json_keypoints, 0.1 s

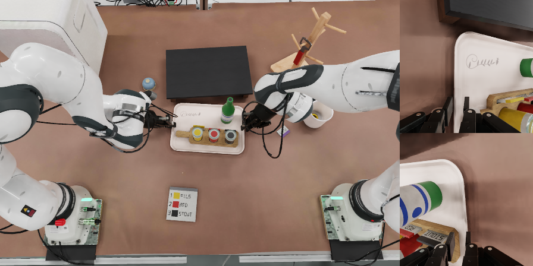R 299 -151 42, -16 43 -89, -9 -90 -42, 20. L 321 159 27, 11 -62 -78, -5 -79 62, 20. Camera -96 26 1037, 35 1 -94, -1 -100 -2
{"right": {"points": [317.6, -202.6, 148.6, 300.6, -132.8, 50.4, 297.2, -168.9, 33.5]}, "left": {"points": [307.5, 232.7, 120.9, 320.1, 142.9, 39.8, 322.2, 174.3, 15.1]}}

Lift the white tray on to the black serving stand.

{"right": {"points": [317.7, -198.3, 132.1, 302.4, -128.7, 33.5, 299.6, -165.0, 16.5]}, "left": {"points": [306.3, 227.7, 116.7, 320.7, 138.1, 35.7, 322.8, 169.3, 11.3]}}
